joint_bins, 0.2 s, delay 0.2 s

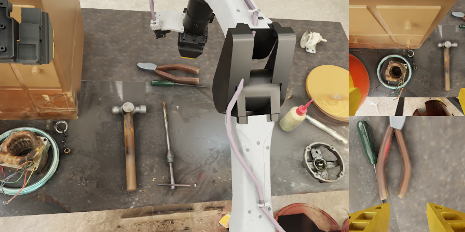R joints 5 146 135 -72 1 -77, 521 -166 118, 14 0 -99, 98 -13 14, 35. L joints -15 78 97 -83 -7 -14, 278 159 380, 47 1 -88, 2 -100 0, 94. Camera 1 -4 702, 47 -16 -87, -8 -99 14

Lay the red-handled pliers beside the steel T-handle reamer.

128 128 129 127 128 128 99 128 128 128 128 128 128 255
